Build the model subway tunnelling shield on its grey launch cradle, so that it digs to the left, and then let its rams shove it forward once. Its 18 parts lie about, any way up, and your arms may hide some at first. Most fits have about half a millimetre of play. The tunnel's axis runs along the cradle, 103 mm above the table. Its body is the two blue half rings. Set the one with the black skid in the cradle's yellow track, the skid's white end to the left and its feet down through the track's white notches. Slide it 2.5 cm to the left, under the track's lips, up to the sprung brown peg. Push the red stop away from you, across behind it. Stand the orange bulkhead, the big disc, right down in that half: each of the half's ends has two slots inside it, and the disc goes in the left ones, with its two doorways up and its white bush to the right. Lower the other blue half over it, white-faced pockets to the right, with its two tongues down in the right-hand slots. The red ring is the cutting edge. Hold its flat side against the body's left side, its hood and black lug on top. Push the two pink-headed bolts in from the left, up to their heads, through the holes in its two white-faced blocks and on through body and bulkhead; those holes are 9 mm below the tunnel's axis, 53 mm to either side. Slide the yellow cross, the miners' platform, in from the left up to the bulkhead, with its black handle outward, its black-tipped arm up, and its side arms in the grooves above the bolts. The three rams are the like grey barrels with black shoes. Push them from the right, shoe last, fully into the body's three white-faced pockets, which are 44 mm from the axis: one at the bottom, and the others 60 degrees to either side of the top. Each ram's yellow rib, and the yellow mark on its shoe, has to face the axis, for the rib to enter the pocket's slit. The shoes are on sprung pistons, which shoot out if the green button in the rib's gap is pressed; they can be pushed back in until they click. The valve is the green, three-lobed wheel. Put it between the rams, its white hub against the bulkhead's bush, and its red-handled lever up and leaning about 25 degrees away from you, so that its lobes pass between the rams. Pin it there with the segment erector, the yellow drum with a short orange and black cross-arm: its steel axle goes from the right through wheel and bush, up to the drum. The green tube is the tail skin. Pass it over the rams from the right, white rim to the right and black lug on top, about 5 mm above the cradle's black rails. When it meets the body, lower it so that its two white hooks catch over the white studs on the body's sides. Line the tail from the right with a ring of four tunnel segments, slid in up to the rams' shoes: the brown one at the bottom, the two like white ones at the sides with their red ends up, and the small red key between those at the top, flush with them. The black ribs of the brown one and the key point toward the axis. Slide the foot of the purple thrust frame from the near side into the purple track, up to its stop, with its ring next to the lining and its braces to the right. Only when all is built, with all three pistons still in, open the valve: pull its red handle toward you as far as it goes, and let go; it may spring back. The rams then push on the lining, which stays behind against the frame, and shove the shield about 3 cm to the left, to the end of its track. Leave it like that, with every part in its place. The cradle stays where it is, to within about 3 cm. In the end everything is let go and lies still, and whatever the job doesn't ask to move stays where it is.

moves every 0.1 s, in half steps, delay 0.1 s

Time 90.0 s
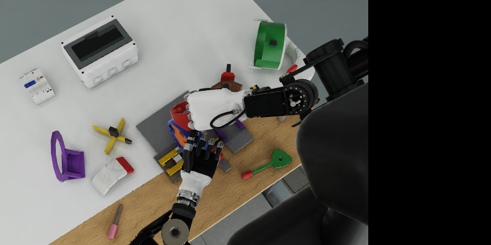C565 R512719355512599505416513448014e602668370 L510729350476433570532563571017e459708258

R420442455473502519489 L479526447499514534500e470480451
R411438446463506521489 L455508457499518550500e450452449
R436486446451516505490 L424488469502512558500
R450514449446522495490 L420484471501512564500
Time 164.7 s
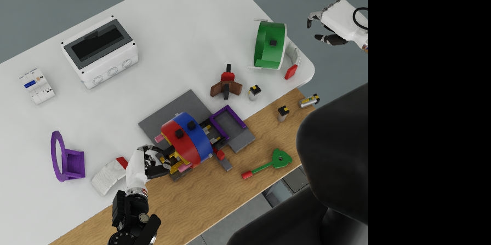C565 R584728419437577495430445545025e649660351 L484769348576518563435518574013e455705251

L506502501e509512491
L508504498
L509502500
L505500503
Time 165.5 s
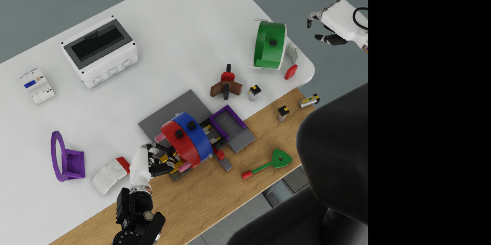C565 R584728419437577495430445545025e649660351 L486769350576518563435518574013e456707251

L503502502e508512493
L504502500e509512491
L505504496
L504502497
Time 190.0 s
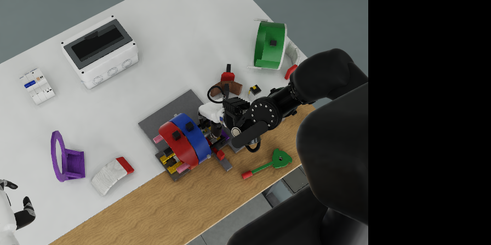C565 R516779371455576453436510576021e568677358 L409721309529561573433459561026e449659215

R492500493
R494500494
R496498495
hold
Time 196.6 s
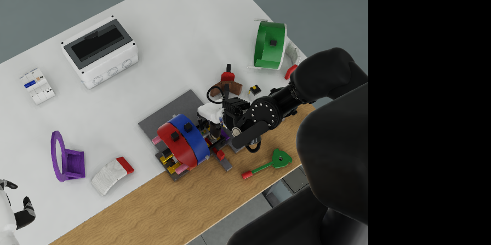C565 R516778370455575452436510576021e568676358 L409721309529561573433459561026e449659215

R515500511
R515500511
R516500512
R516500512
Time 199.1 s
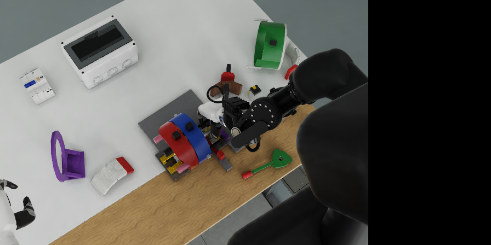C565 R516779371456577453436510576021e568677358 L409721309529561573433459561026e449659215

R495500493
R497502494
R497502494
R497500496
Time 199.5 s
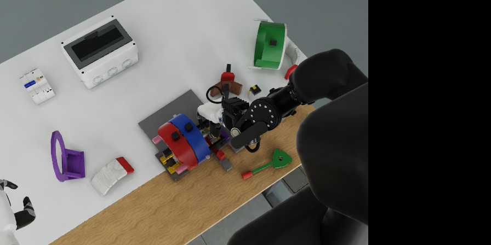C565 R516779370456576453436510576021e568677358 L409721309529561573433459561026e449659215

hold
hold
hold
hold
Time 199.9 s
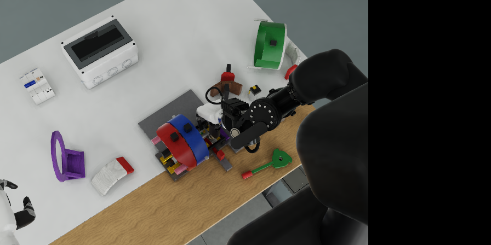C565 R515779370456576452435510575021e568677358 L409721309529561573433459561026e449659215

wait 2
R508500507
R513500510
R517500514
R516500516
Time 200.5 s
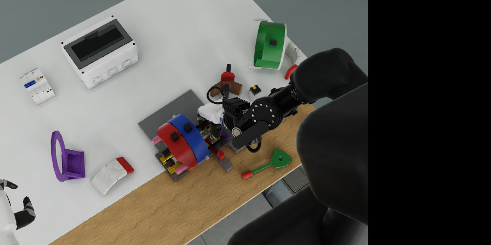C565 R516779370456576451435511575021e568677358 L409721309529561573433459561026e449659215

R511500513
R505500507
R503500506
R503500506
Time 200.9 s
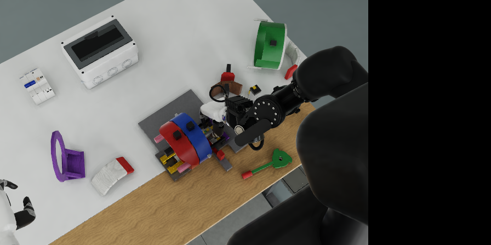C565 R518779371456576452435510575021e569676359 L409721309529561573433459561026e449659215

R503500506
R504500505
hold
hold
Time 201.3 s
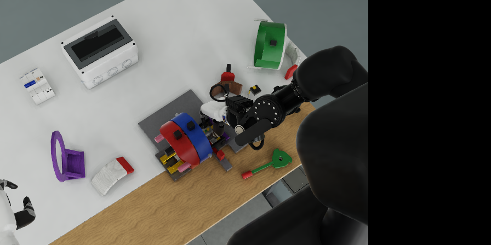C565 R518779371456576452435510575021e570676359 L409721309529561573433459561026e449659215

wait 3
R501498498
R498498495
R492498493
R489500491
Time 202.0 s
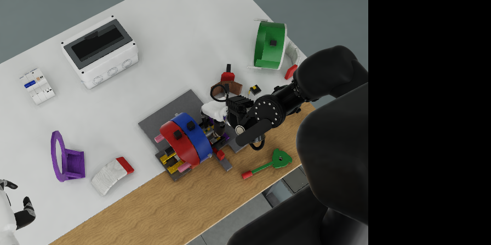C565 R518779371456576452435510576021e569676359 L409721309529561573433459561026e449659215

R487500490
R489500491
R488500489
R488498489
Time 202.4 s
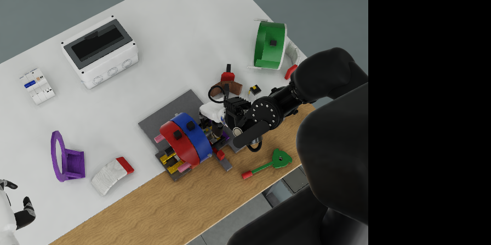C565 R517779371456577453436510576021e568676358 L409721309529561573433459561026e449659215

R488498489
R490498490
R491498491
R493498492
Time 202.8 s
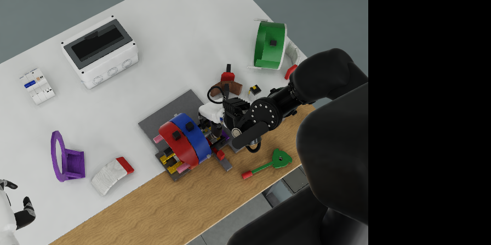C565 R517779370456577453436510576021e568677358 L409721309529561573433459561026e449659215

R493500492
R492500493
R494500494
R496498495
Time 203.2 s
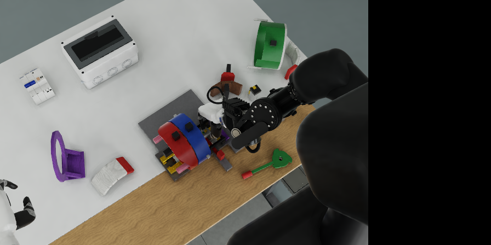C565 R516779370456576453436510576021e568677358 L409721309529561573433459561026e449659215

R497500496
hold
hold
hold
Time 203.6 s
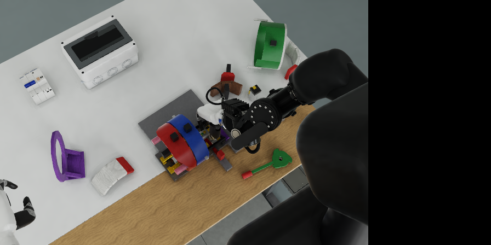C565 R515779369456576452435510575021e568677358 L409721309529561573433459561026e449659215

hold
hold
R508500507
R513500510
R517500514
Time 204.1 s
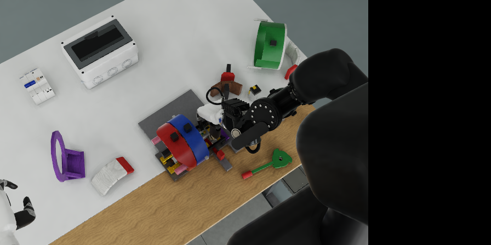C565 R516779369456576452435510575021e568677358 L409721309529561573433459561027e449659215

R518500517
R519500515
R519500515
R519500515
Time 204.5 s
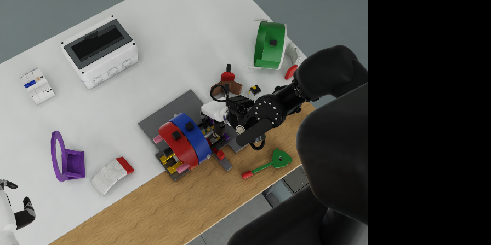C565 R519779371456576452435510575021e570676359 L409721309529561573433459561027e449659215

R518500517
R519500515
R519500515
R515500511
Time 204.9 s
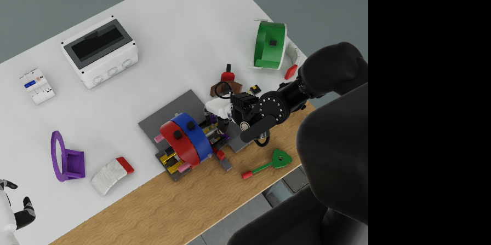C565 R521779373456576452435510575021e572675361 L409721309529561573433459561027e449659215

R508500507
R504500505
R504500505
R504500505
R504500505
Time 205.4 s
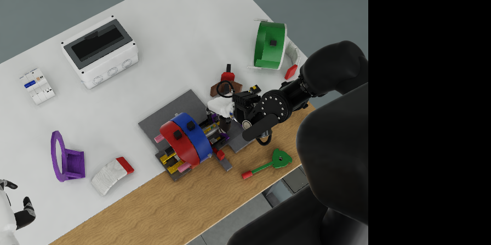C565 R522779374456576452435510575021e573675361 L409721309529561573433459561027e449659215

R503500504
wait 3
R491498495
R482496487
R475494479
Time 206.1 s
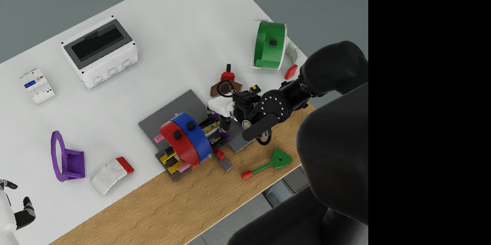C565 R522779374456576452435510576021e572675361 L409721309529561573433459561027e449659215

R475494479499502502490
R481496485
R485498489
R489498491
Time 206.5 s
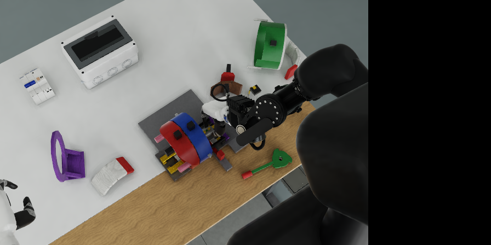C565 R518778371455576453436510576021e570675359 L409721309529561573433459561027e449659215

R487498490
R487500490
R489500491
R491500495
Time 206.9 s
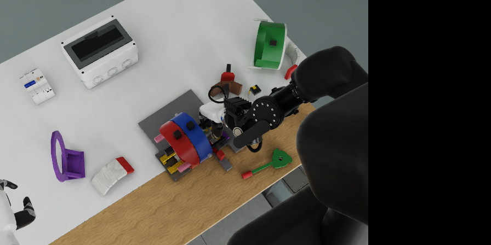C565 R517778370455576453436510576021e569676358 L409721309529561573433459561027e449659215

R491498495
R491498495
R491498495
R491498495
R491498495
R491498495
R491498495
R491498495
R493498496
R493498496
R493498496
R493498496
R495498497497498501509
R497496498494498499500
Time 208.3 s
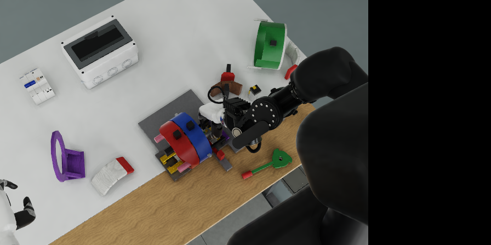C565 R517778370456576452436511576021e568676358 L409721309529561573433459561027e449659215

R495498497
R495500497497500498500
R493500496502500501500
R491502495506500506500
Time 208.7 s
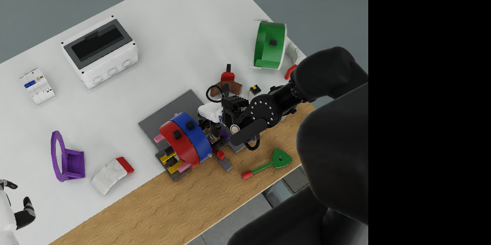C565 R516778369457575450436513576021e568676358 L409721309529561573433459561027e449659215

R489500496509498508500
R489498496509498508500
R490496494
R493496496498500499500
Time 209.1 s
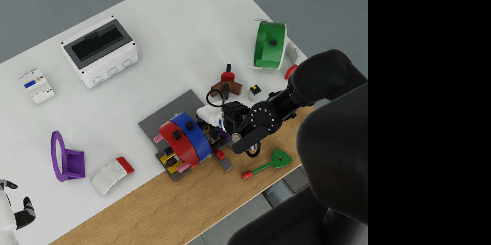C565 R515778368454576454436507576021e567677357 L409721309529561573433459561027e449659215

R493496496495500497500
R491498495495500497500
R490498494495500497500e487494490
R489500491495498497500e487494490
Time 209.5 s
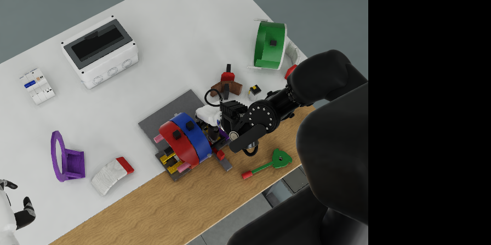C565 R514778368455576453437510577021e566676357 L409721309529561573433459561027e449659215

R486500492495496497500
R483498493494498499500
R488498493501498503500
R491498492507498508500
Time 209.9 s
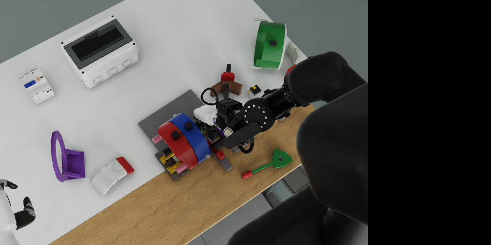C565 R513778367457576451437514576021e565676356 L409721309529561573433459561027e449659215

R494498494506498506500
R495498497
R497498498
hold
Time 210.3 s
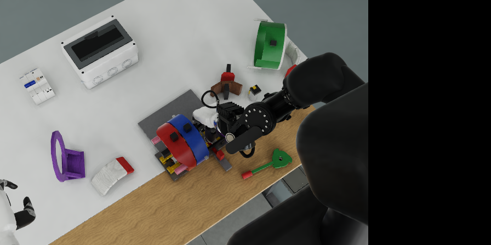C565 R512778367455576453436510576021e565676355 L409721309529561573433459561027e449659215

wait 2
R500498500
R501500503
R502498501497500498500
R502498501493502496500
R500500500491502495500
R499502497493502496500
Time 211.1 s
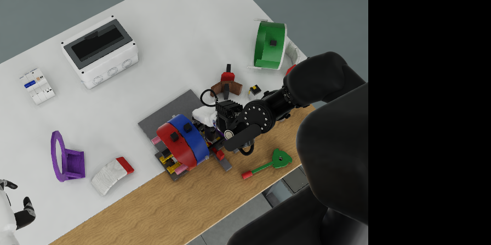C565 R512778367457575450436513576021e565676355 L409721309529561573433459561027e449659215

R498502499502500501500
R498504499509500508500
R496502500512500511500
R501500503513500510500
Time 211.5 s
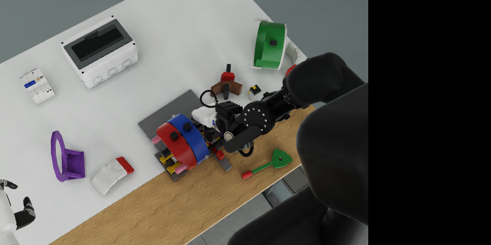C565 R511778366455575452436510576021e564676355 L409721309529561573433459561027e449659215

R501498503507500504500
R501498503498500499500
R502498501494502494500
R501500498494502494500
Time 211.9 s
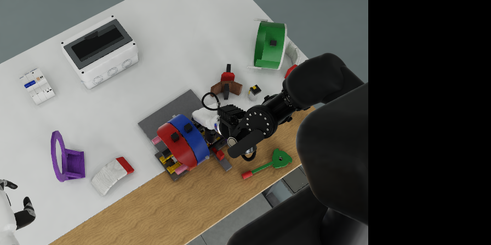C565 R512778366454576454435507576021e564676355 L409721309529561573433459561027e449659215

R500502500494502494500
R498506499491500495500
R499504502491500495500
R498504503493502496500
